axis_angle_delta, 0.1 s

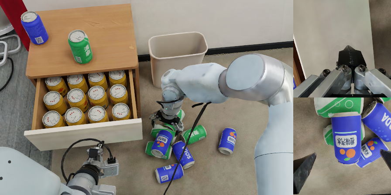R 495 -146 184, -15 11 -98, -57 -82 0, 94. L 418 90 369, 78 -24 -58, -55 17 -82, 0. Camera 86 1 1193, 50 -9 -86, -17 -98 0

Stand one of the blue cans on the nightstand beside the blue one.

right position: 0.0 0.0 0.0; rotation: -0.32 -0.75 0.58 0.1; gripper: 9.3
left position: 0.1 -0.2 0.0; rotation: -0.60 -0.09 -0.80 0.3
